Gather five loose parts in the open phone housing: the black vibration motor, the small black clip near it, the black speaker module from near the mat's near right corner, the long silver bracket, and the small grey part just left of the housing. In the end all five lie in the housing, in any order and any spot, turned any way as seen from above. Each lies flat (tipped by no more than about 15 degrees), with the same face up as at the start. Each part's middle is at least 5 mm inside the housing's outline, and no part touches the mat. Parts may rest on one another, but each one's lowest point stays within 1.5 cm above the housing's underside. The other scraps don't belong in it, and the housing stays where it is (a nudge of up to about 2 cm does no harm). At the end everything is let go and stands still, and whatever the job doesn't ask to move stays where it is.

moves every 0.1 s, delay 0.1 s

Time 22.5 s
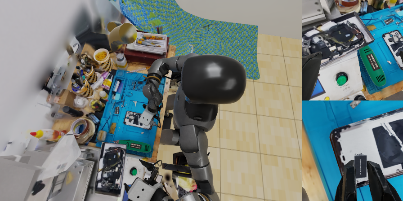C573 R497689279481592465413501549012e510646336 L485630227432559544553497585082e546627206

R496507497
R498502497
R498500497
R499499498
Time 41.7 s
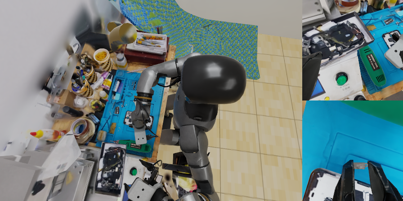C573 R488690265503596473401500489015e499629315 L485630227432559544553497585082e546627206

R521492524495518499490
R516500517496515500490
R508504507496510501490
R501505501498505501490
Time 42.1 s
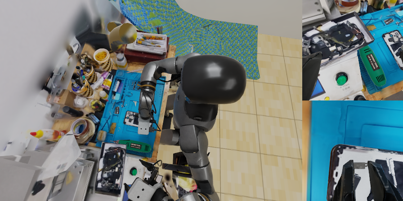C573 R493690273498595469400501509015e501636326 L485630227432559544553497585082e546627206

R501504499
hold
hold
hold
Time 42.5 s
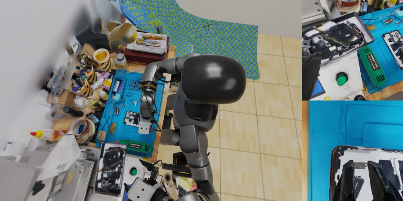C573 R494691273496595468401501513015e503639326 L485630227432559544553497585082e546627206

hold
R500500500500500500514
R500500500500500500513
R500495500500500500510
R500490500
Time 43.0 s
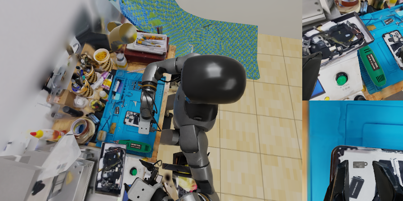C573 R494691273496595468401500513026e503639327 L485630227432559544553497585082e546627206

R497478507498500500500
R494468515497499500500
R489462527494499500500e496469536
R487460534493499500500e502463545
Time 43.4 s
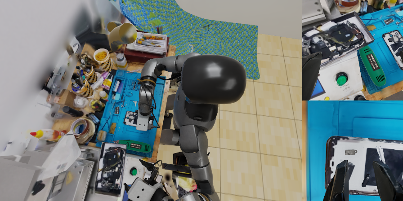C573 R492686276494594467401499514026e502636330 L485630227432559544553497585082e546627206

R488465531491498500500
R491471528492498499500
R491478518493498501500
R493485513495498501500
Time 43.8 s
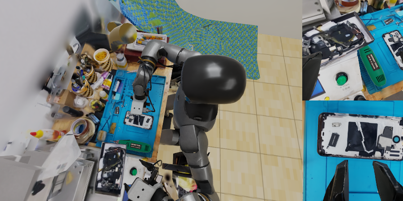C573 R486673290495591459401501515026e505624346 L485630227432559544553497585082e546627206

R495492506497498501500
R496495503
R497497500
R497497501
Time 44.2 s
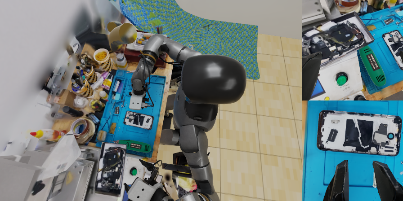C573 R486671292496590456401502513026e507622349 L485630227432559544553497585082e546627206

R497497501
R497498501
R497498501
R498499501
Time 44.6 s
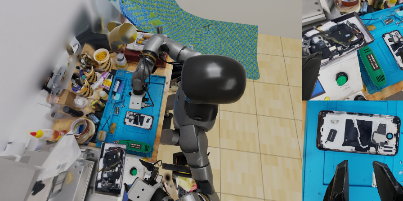C573 R485671292495590456401501513026e507622349 L485630227432559544553497585082e546627206

R498499501
hold
hold
hold
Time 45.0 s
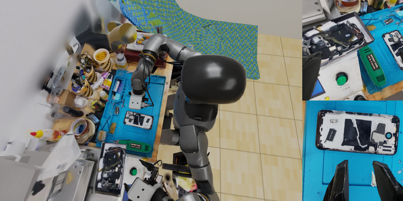C573 R485671292495590456401501513026e507621349 L485630227432559544553497585082e546627206

hold
hold
hold
hold
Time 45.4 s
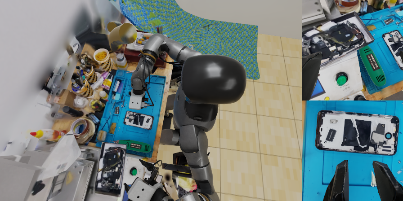C573 R485670292495590456401501513026e507621349 L485630227432559544553497585082e546627206

hold
hold
hold
hold
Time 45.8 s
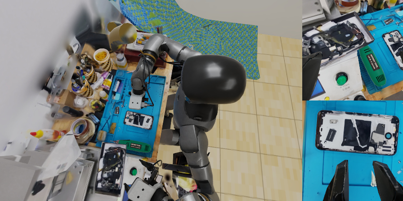C573 R485670292495590456401501513026e507621349 L485630227432559544553497585082e546627206

done
